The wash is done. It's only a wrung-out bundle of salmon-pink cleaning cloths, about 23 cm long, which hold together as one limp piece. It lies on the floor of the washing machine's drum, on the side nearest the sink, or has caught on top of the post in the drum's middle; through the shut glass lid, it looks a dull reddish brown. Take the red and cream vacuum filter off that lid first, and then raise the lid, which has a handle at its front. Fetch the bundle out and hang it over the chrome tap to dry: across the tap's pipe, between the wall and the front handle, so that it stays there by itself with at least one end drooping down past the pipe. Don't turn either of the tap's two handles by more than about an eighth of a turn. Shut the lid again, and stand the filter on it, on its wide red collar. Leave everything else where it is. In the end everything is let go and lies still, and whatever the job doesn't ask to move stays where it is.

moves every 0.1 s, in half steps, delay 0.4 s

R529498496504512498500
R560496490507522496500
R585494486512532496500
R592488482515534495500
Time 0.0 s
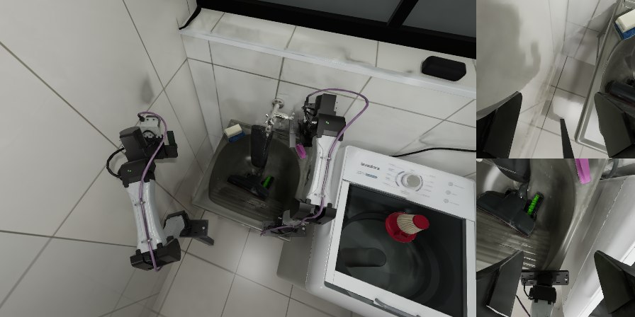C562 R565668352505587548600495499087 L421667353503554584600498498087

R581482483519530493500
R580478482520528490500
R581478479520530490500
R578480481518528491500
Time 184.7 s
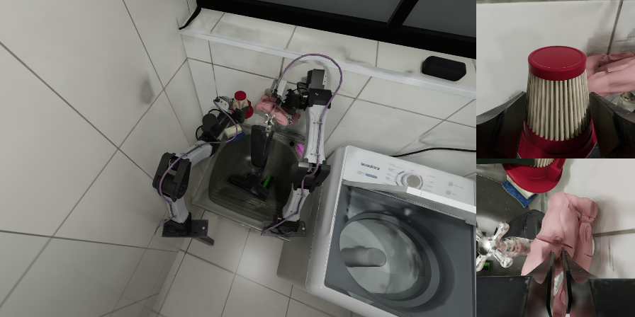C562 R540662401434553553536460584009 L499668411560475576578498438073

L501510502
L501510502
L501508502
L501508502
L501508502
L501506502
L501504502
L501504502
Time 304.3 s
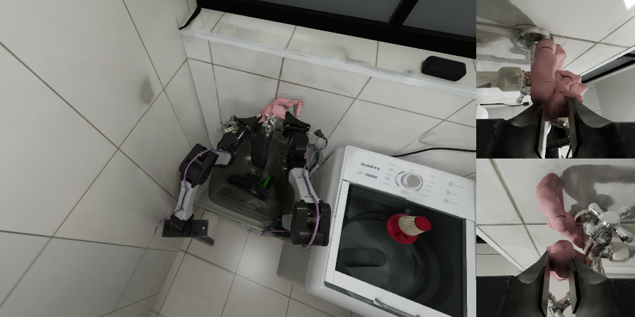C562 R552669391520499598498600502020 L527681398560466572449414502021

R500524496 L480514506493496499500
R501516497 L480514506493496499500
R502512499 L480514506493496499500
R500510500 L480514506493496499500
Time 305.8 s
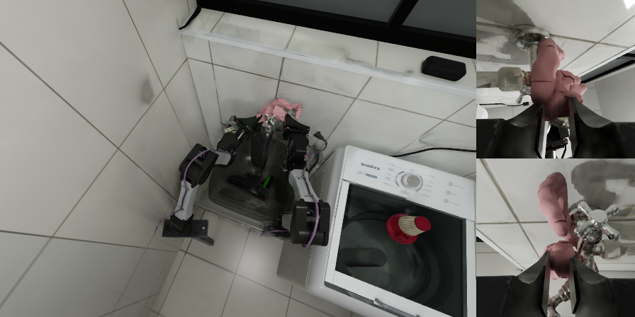C562 R552672390518499598497600501019 L527681398560466572449414502021

R509512500503504514500 L485504510491496500500
R511508499501504511500 L485506510491496500500
R512506501499504507500 L485504510493496499500
R513504500500506504500 L485506510492496502500
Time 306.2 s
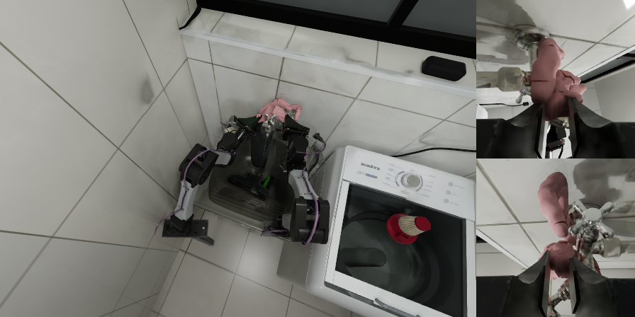C562 R552673390516498599491600503019 L527681398560466572449414502021

R512504501500506504500 L485504510494496501500
R512504501500506504500 L485506510491496500500
R513504500500506504500 L485504510493496499500
R513502500500506504500 L485504510494496501500
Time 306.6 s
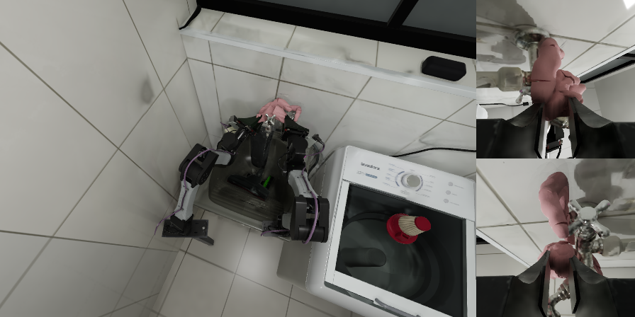C562 R552674390516498599488599504019 L527681398560466572449414502021

R511502499 L485504510493496499500
R509502500 L485506510491496500500
R509502500 L485504510494496501500
R511502499 L485504510494496501500
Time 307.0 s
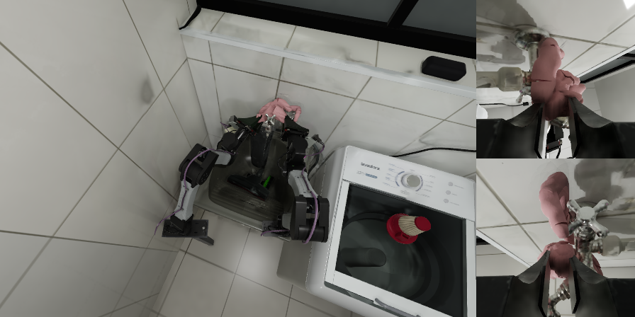C562 R552674390516498599487599504019 L527681398560466572449414502021

R512502501 L485504510494496501500
R512502501 L485506510492496502500
R511502499 L485506510492496502500
R509502500 L485506510492496502500
R509502500 L485506510494496501500
R509502500 L485506510493496499500
R512500501 L485506510491496500500
R512500501 L485506510492496502500
R509502500 L485504510494496501500
R509500500 L485504510494496501500
R509500500 L485504510494496501500
R509502500 L485506510494496501500
R509500500 L487506509494496501500
R507500501 L487506509494496501500
R507500501 L488506508494496501500
R507500501 L489506510494496501500
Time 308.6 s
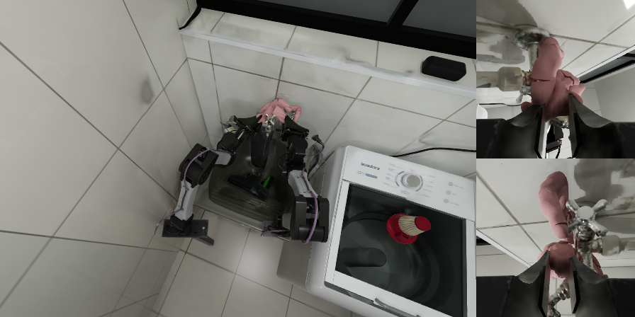C562 R552675390516498599486599504019 L527681398560466572449414502021

R507500501 L491506509
R507500501 L493506508
R505500502 L494506510
R505500502 L494506510
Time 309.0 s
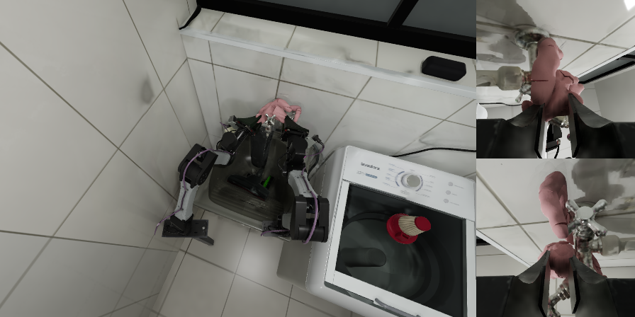C562 R552675390516498599486599504019 L526681397560467573449414503021

R504500500 L494504510
R504498500 L495504507
R504498500 L496504506
R504498500 L498504505
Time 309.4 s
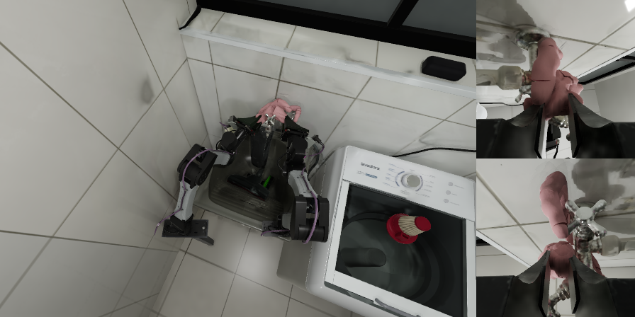C562 R552675390516498599486599504019 L526681397560468573449414504021

R504498500500502500514 L498504505
R502498499 L498504505
L498504505
R493488499504498498495 L497502504
R491486500 L497500504
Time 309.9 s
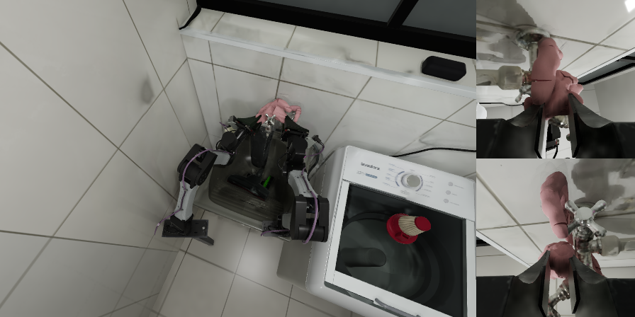C562 R552675390517499599486599504021 L526681398560468573449414504021

R490486498 L497500504
R488486499504496498507 L497500504
R488486499504496498507
R488484499504496498505
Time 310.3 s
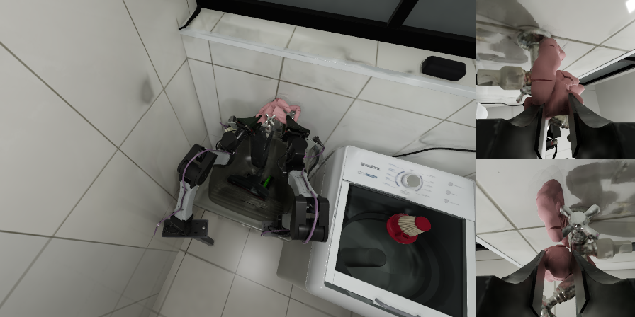C562 R553676390519500598485599502030 L526682398561469573449414505021

R487482497506494499500
R488480499506496499500
R488482499506496499500
R490482498506496499500
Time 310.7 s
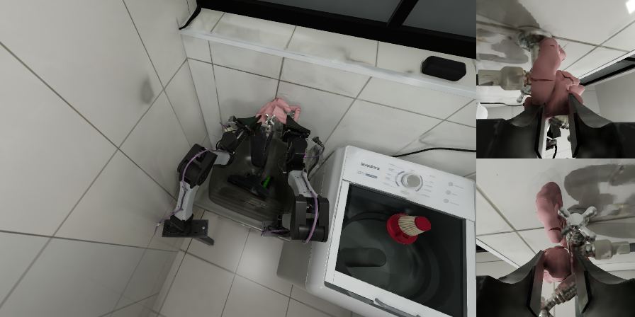C562 R553677390520501598485599502035 L526682398560469573449414505021

R490482498506496499500
R493482499506496499500
R493482499506496499500
R495482498506498499500
R495482498506498499500
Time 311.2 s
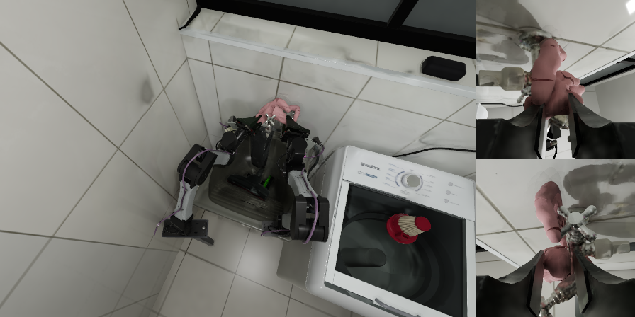C562 R553677390520502598485599501035 L526682398560469574450414505021

R497482499506498499500
R499484498506498499500
R499484498
R499488498
R500490500
R502490499
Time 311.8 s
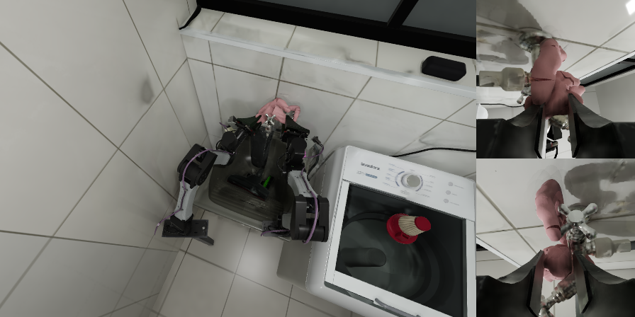C562 R552677390519501598485599502035 L526682398560469574450414505021

R502494499
R502494499
R502496499
hold
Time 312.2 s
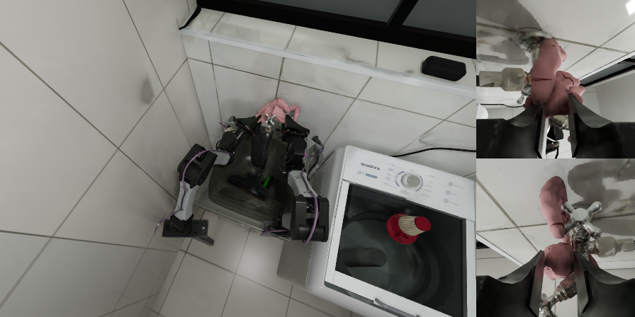C562 R552676390518500598486599503035 L526682398560469574450414505021

hold
hold
hold
L502496499504500503500
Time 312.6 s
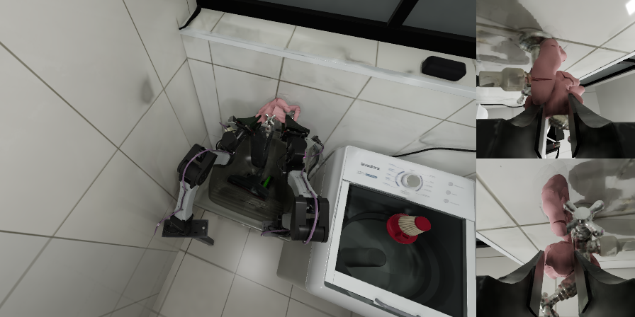C562 R552675390518499598486599504035 L526682398560469574450414505021

L504492498505500506500
R503498501 L505490497505502509500
L507486496506502512500
R502500499 L507484496507502514500
R504502498 L508482498505502515500
R505504497 L510482497506504517500
R504506495 L512480496505504518500
R503508489 L512482494505506513500
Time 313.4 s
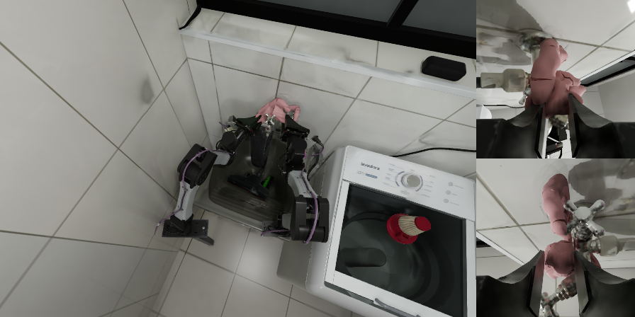C562 R552675390518499598486599504035 L526682398560469574452412502021

R501512484 L512482494503506510500
R499516480 L512482494504506507500
R497526477 L511482495503506505500
R498534474494502501500 L511482495503506505500
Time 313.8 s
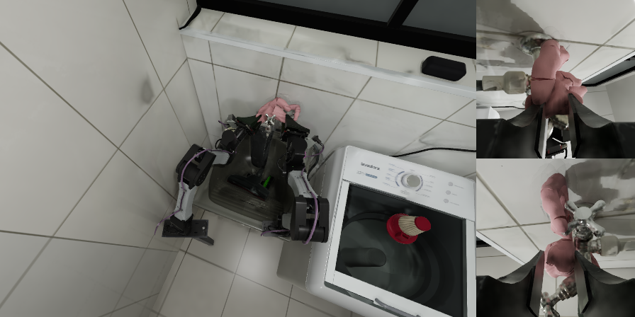C562 R552675390518498598486599504035 L526682399561471574457410500021

R497534472494502501500 L510482493500508504500
R498532474494502501500 L510484493502506504500
R499534476493502499500 L506486495
R498538479491502500500 L504490495
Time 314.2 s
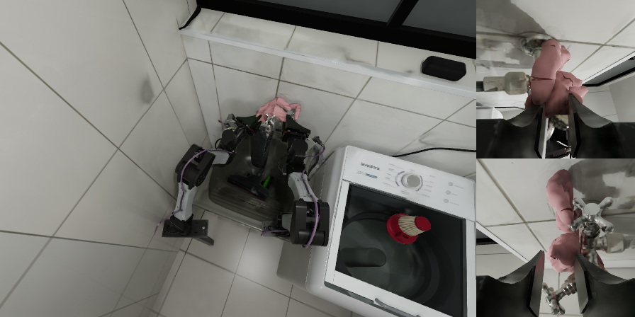C562 R552673388518496598486599506035 L526682399561472574459409499021

R498540479489502501500 L503494496
R498542483489502501500 L502496495
R499546489487502502500 L500494496
R498554496485502501500 L500496496
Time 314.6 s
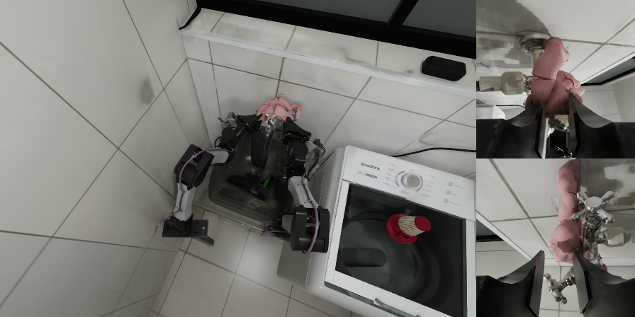C562 R552672384518494598486599508035 L526681399563473573461408500021

R499556498483502502500 L500496496
R499556498483502502500 L501496497
R499556498483500502500 L501496497
R500548500485502501500 L501496497
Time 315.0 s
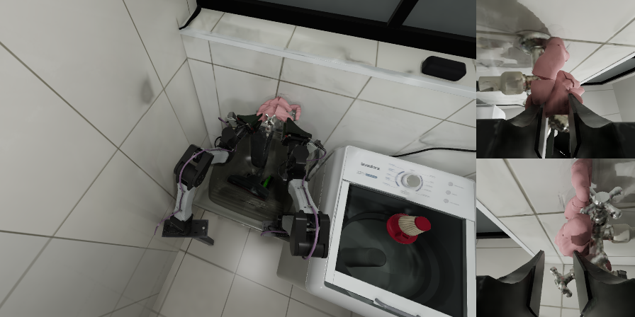C562 R551670382518491598487598511035 L527680399563473573461408500021

R501532502489502501500 L501496497
R501516502 L501496497
R503508501 L501496497
R504506500 L501498497
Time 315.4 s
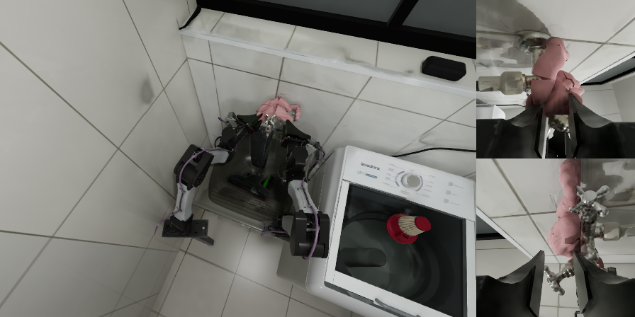C562 R551674381517495598486599507035 L527680399563473573461408500021

L501496497
L501498497
L501498497
hold
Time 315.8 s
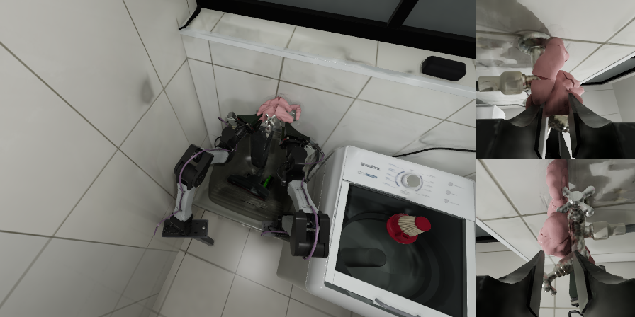C562 R551677381518499598486599504035 L527680399563473573461408500021

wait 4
L501498497500502500514
L499500498
hold
L497504504497498499494
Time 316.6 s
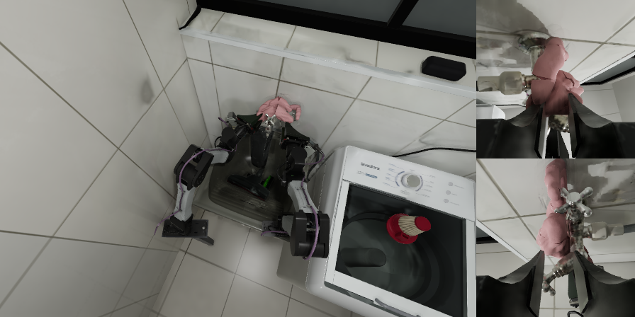C562 R551677381518499598486599503035 L526680399563473573461408499021

L496504505
L495506507
L493506508497496499506
L493506508497496499506
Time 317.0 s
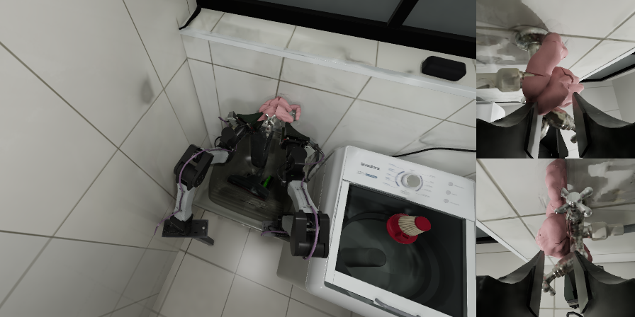C562 R551677381518499598486599503035 L527680398564472571461408499033

L493506508
L494506505
L494506505
L494506505
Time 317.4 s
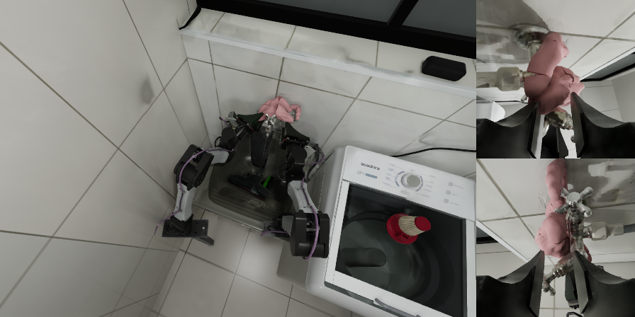C562 R551677381518499598486599503035 L527679397565472571461408500032

L494506505
L494506505
L494506505
L497506504
L499504503
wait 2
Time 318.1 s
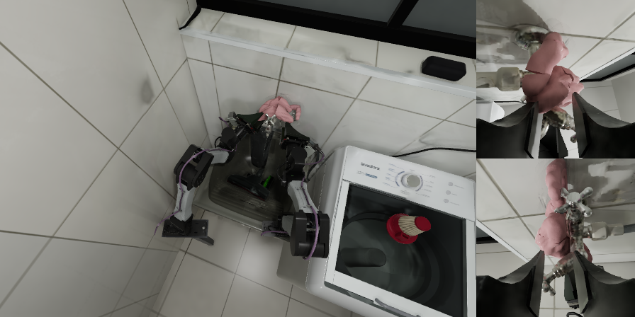C562 R551677381518499598486599503035 L527680398564472571460408500034

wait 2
L500502500500500500505
L499504498500500500505
L498504496500500500507
L495504496
L494502492
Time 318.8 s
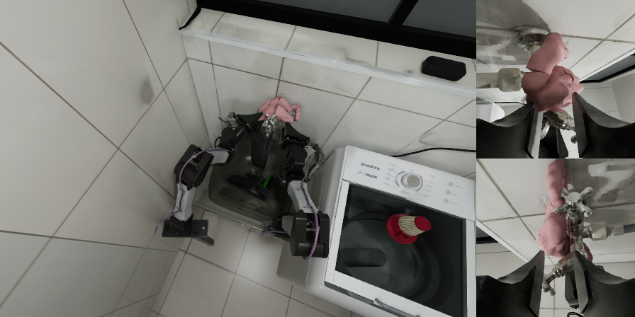C562 R551677381518499598486599503035 L527680398564472572460408500034

L493498490
L491496487
L487488484
L490484485505500497500
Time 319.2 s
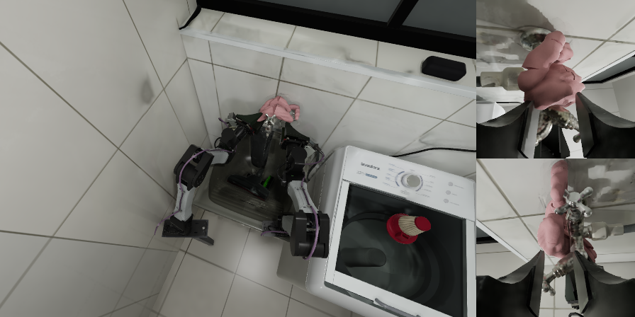C562 R551677381518499598486599503035 L527681398564474572461408501042

L488478486507500496500
L487472484509502495500
L487470484509502495500
L486472485509502495500
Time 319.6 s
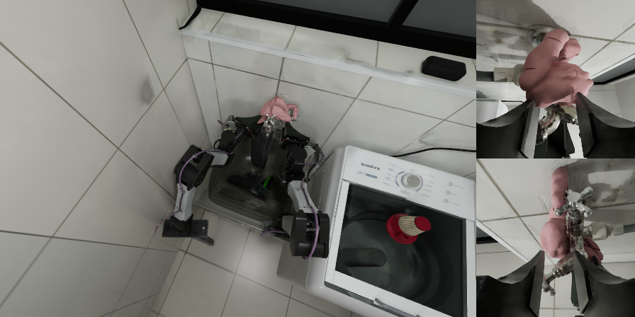C562 R551677381518499598486599503035 L526685396564476573462407503042

L485472483509502495500
L486470487509502495500
L488468490509502495500
L492466493509502495500
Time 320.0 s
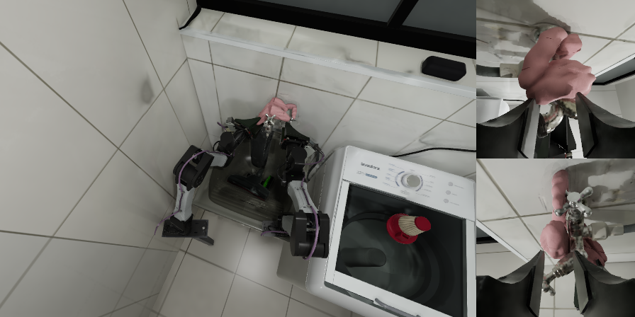C562 R551677381518499598486599503035 L525686395564477573463407503042

L492466493509502495500
L492466493509502495500
L492470493509502495500
L495478494505502497500
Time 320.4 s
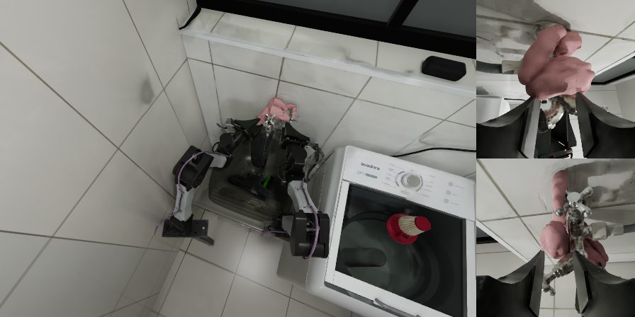C562 R551677381518499598486599503035 L524687394564477573463407504042

L500492496
L503500496
L504504498
L504506498
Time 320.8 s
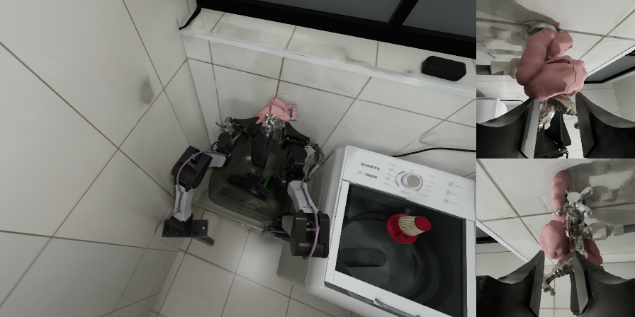C562 R551677381518499598486599503035 L523683394563473573461408500042

L503506501
L503506501
L503504501
L501504502
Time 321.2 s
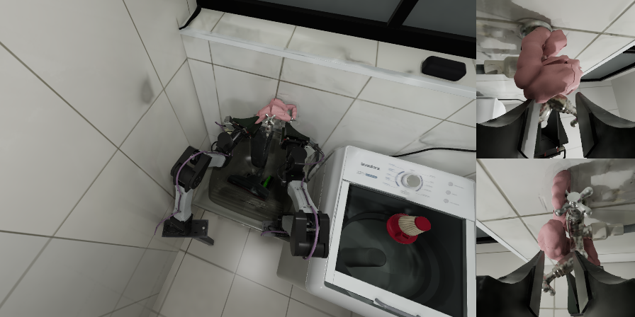C562 R551677381518499598486599503035 L523682393564472572460408500042

L501504502
L501504502
L501504502
L501504502
L501504502
L501504502
L501504502
L501504502
L501504502
L501504502
L501504502
L501504502
R496494509500500500511
R490490516500500500511 L501504502
R486484525500500500513 L501504502
R481472530503500501507
R486458534506502499500
R492456533506504499500
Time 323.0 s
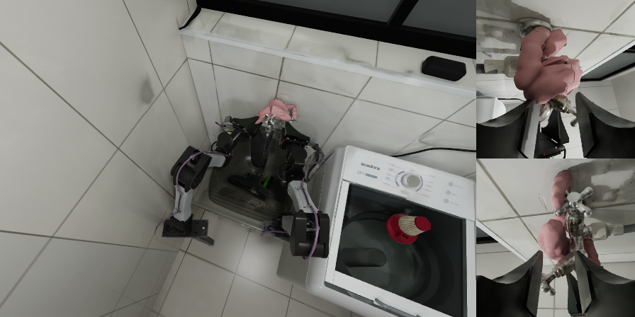C562 R551678381518500598486599503042 L523682393564472572461408500042

R498464526506504499500
R500470522506504499500
R502472521506504499500
R501468524506504499500
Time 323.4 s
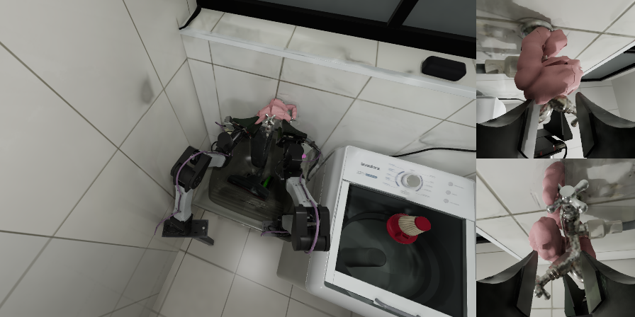C562 R547678385516501599486599501051 L523682393564473572461408500042

R505468527506504499500
R506474529
R506480524
R506484520
